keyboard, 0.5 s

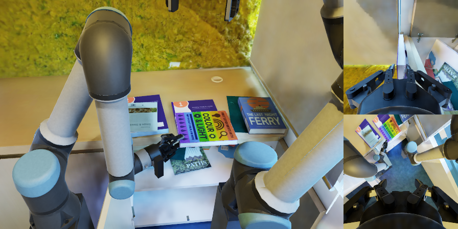R 43 120 410, 0 100 0, 87 0 -49, 85. L 32 740 780, 81 1 58, -1 100 0, 32. Camera 1183, 0 61 79, 100 0 0

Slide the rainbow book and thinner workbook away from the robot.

L> z21
